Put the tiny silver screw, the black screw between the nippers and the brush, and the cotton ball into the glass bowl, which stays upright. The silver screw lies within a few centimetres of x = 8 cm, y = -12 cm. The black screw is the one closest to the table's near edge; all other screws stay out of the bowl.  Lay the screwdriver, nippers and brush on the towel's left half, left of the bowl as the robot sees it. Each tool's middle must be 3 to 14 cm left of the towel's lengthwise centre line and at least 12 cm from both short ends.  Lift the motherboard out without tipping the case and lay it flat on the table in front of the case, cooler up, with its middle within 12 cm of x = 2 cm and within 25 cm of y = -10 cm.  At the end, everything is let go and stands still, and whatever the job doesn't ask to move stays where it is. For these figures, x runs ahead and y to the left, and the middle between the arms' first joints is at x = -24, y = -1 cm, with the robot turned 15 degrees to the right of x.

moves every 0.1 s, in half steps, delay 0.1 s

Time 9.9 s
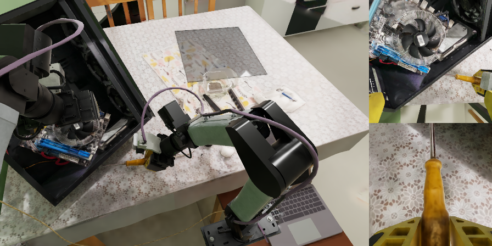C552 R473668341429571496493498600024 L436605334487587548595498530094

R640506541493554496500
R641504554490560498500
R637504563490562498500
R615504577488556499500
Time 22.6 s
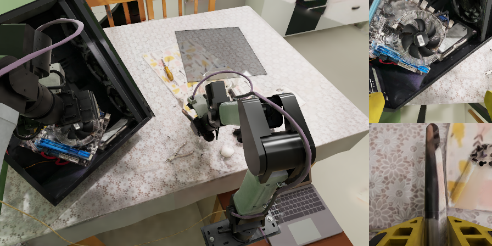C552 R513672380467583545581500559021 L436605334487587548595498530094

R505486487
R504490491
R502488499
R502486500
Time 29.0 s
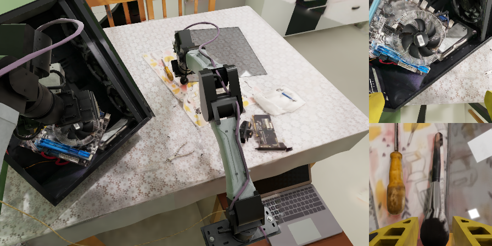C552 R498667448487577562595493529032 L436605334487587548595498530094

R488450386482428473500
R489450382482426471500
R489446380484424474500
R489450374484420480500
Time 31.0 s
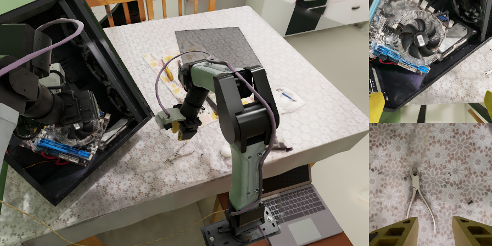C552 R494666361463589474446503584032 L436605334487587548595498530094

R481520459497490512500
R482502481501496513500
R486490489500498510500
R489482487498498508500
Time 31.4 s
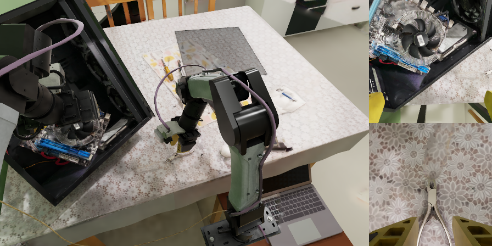C552 R493672355463588471441502581032 L436605334487587548595498530094

R492480484496498507500
R492480482494498507500
R494480480494498507500
R496480481495498505500
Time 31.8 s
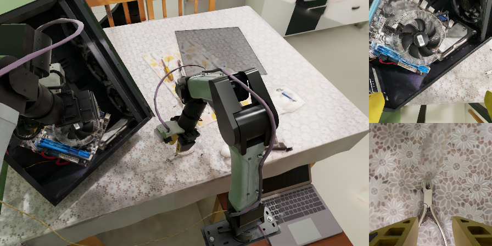C552 R492672356462588472441500581032 L436605334487587548595498530094

R498482483495500503500
R499490485
R502498490
R504502493
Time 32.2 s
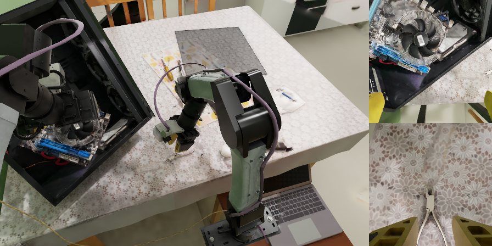C552 R492669354460587471441500581032 L436605334487587548595498530094

R502502499
hold
hold
hold
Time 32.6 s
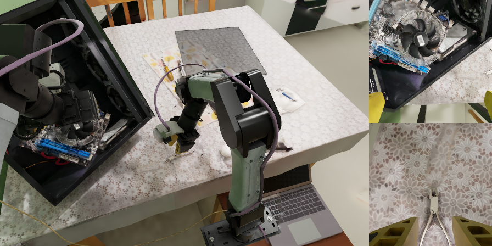C552 R492669353460587470441501581032 L436605334487587548595498530094

R496514499
R493528494
R487540493
R484542496
R485540505
R486538507
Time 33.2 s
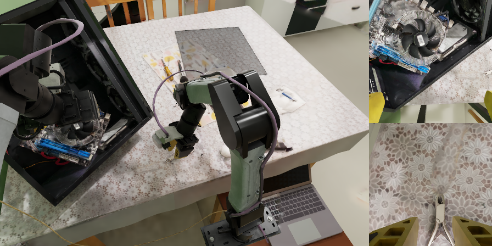C552 R491673351461587469440502580032 L436605334487587548595498530094

R490532508
R490530506
R491530504
R491534502
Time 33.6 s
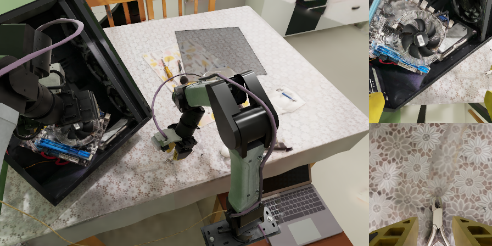C552 R490676351461587470440500580032 L436605334487587548595498530094

R492536500
R492534500
R493526503
R493522504
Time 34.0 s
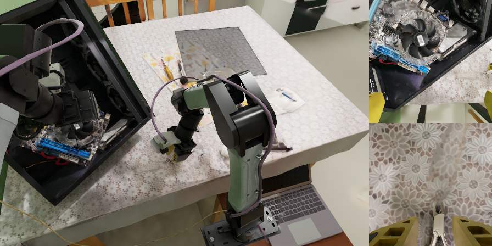C552 R489678350461587470440501580032 L436605334487587548595498530094

R495518505
R495518503
R495518503
R496518501
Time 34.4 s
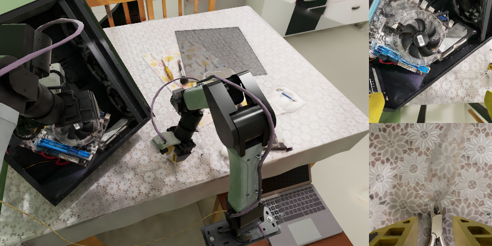C552 R489679350461587471440500580032 L436605334487587548595498530094

R498514501
R498508501
hold
hold
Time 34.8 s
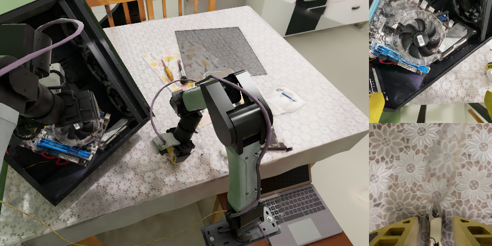C552 R489681351461587470441501581032 L436605334487587548595498530094

hold
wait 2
R502500499500502500495
R502500500500502500495
R500498500500500500495
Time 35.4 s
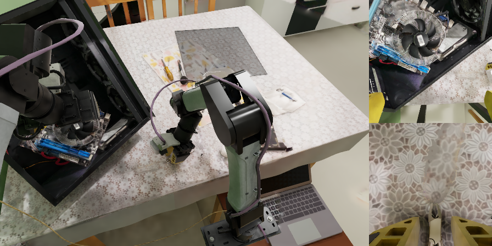C552 R489681350461587470441501581028 L436605334487587548595498530094

R499496504500500500495
R499496504500500500495
R499496504500500500495
R499496504500500500495
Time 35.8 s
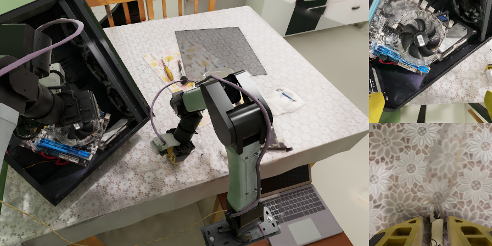C552 R489681350461587470441501581022 L436605334487587548595498530094

R499496504500500500495
R500496502500500500495
R500498502500500500495
R502500500500500500495
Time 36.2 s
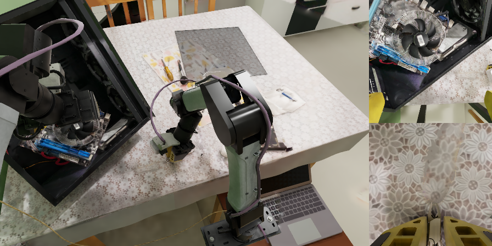C552 R488681351460587470441501581015 L436605334487587548595498530094

R500500500500500500495
R500500500500500500495
R500500500500500500495
R500500500500500500495
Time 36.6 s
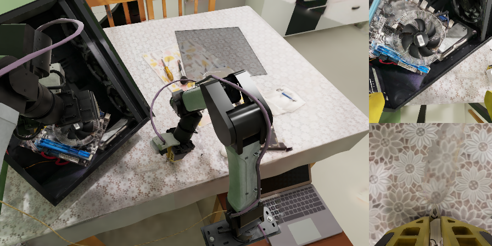C552 R488681351461587470441501581011 L436605334487587548595498530094

R500500500500500500495
R500500500500500500495
R502488500500500500509
R502476500
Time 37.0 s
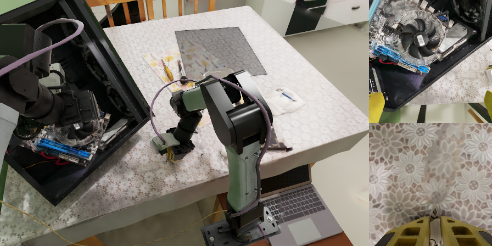C552 R489681351461587470441501581011 L436605334487587548595498530094

R504452501
R506434501
R508428500
R511432498
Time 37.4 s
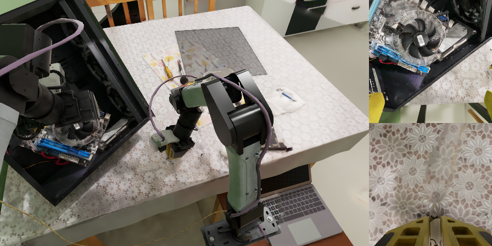C552 R488676351461587469441503581011 L436605334487587548595498530094

R511452496
R510472494
R505482497
R504484499
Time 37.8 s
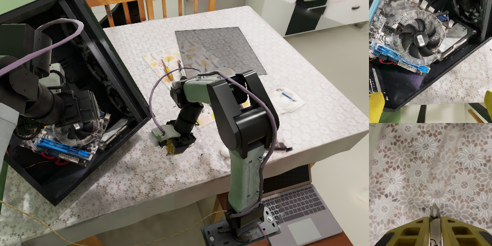C552 R489671351461587468442504581011 L436605334487587548595498530094

R501484502505498503500
R501484502507498504500
R501484504505500503500
R501488502
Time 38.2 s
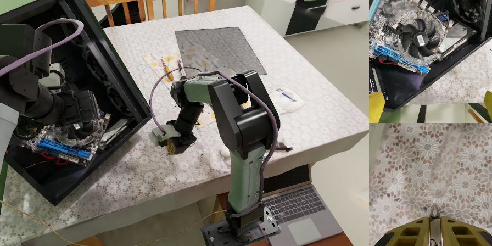C552 R490670351461587469441503581011 L436605334487587548595498530094

hold
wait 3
R501496513500510500500
R504488528500518500500
R507476557500540500500
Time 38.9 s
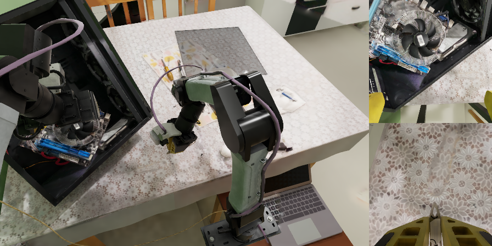C552 R490669351460587470442501582011 L436605334487587548595498530094

R507462582500556500500
R507456600500570500500
R507456609500578500500
R506460612500582500500
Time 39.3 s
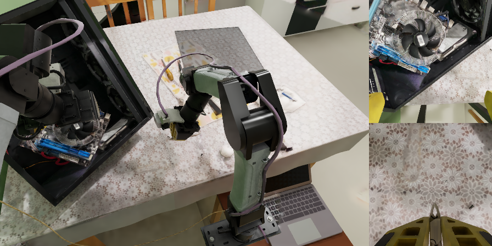C552 R492663363454587482465501594011 L436605334487587548595498530094

R508466615500584500500
R510472622500586500500
R513482626500588498500
R516498631499590498500
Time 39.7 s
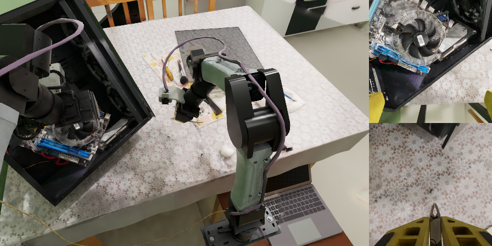C552 R494656378450586501504501600011 L436605334487587548595498530094

R518512632499590496500
R520526634499590496500
R521528638503592497500
R524532643505592497500
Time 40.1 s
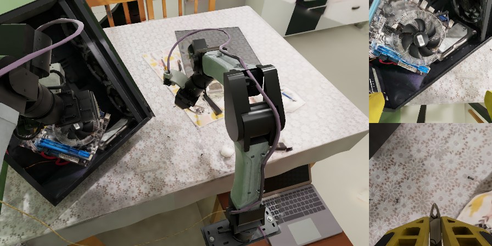C552 R496656393455588517543504590011 L436605334487587548595498530094

R525534646507594497500
R527536646509594496500
R527538646509594496500
R525540636511592496500
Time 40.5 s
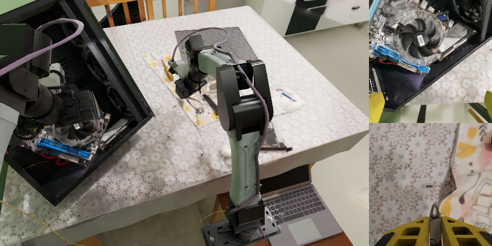C552 R499661410468589532575504566011 L436605334487587548595498530094

R523542627511590496500
R521546604511572496500
R512548587511552496500
R504554571511534496500
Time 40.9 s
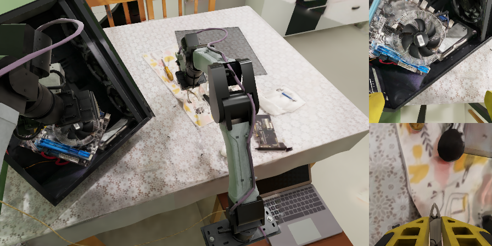C552 R503667425483590541594502534011 L436605334487587548595498530094

R499558566511522496500
R496558561513514497500
R495556556513510497500
R495538548513508497500
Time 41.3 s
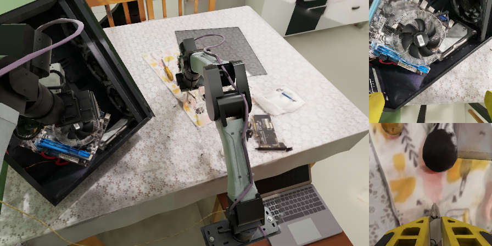C552 R503676430487590541597502526011 L436605334487587548595498530094

R496520544515508497500
R497506538515508497500
R498502536515506497500
R498504534515506497514
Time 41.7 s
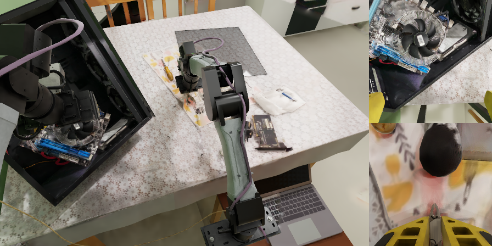C552 R503679431487591540597502526011 L436605334487587548595498530094

R498504534515506497513
R497506528513506499507
R497508520509504498500
R498508510
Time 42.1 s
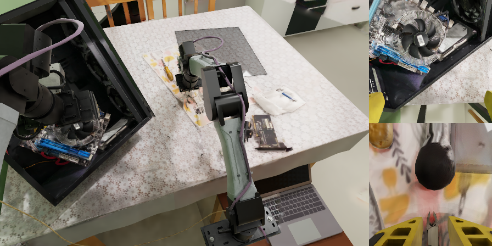C552 R503679435489588545597500523023 L436605334487587548595498530094

R497504505
hold
hold
hold
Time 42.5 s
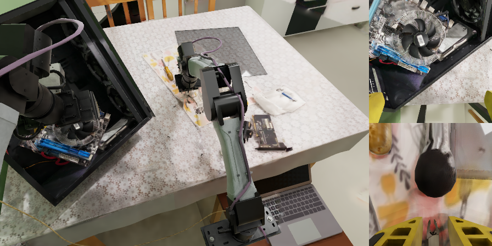C552 R502679436490588547597499523023 L436605334487587548595498530094

hold
R501486494
R502470492
R500436484
R500404473
R498396448503494503500
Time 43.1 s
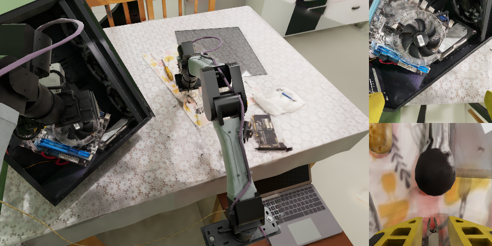C552 R502678435490588546597499523023 L436605334487587548595498530094

R497390427509488506500
R496410403515482508500
R491434397519478509500
R484458387522472511500
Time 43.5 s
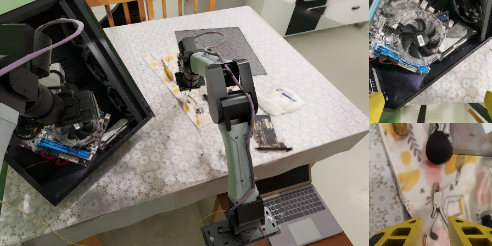C552 R503668423488588546597499526023 L436605334487587548595498530094

R476462385526466512500
R467456379533468516500
R456444381541470520500
R443448377544474521495
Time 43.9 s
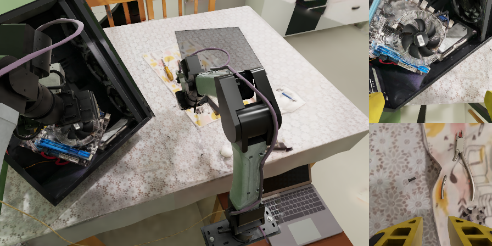C552 R502668401480585549593501537023 L436605334487587548595498530094

R433458377546478523495
R433476377542484522500
R441488377538490521500
R454490392535496519500
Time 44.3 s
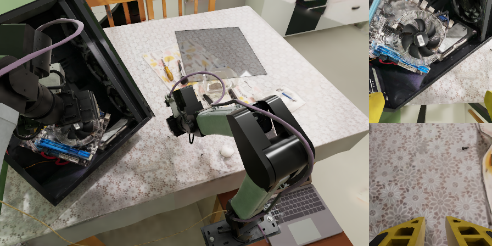C552 R492668376465574557586501551019 L436605334487587548595498530094

R463490407533500518500
R471502442529504517500
R477518468523508516500
R486524499517510514500
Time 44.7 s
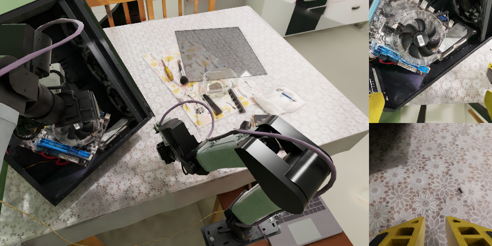C552 R484672359458566562582498557019 L436605334487587548595498530094

R490526514514510511500
R494506517512508511500
R495490513512504511500
R499480506510502511500
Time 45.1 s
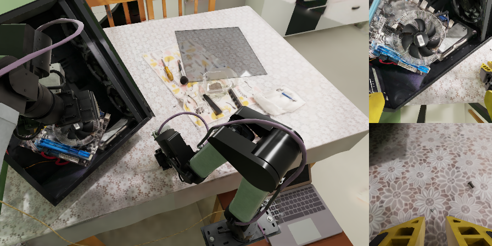C552 R482678359459563566584498554019 L436605334487587548595498530094

R504486501507502506500
R509494498
R509498496
R507496496
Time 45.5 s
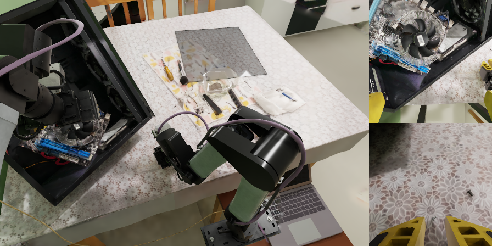C552 R481676360458560568584499554019 L436605334487587548595498530094

R504494499
R500490500
R498492501
R500496500
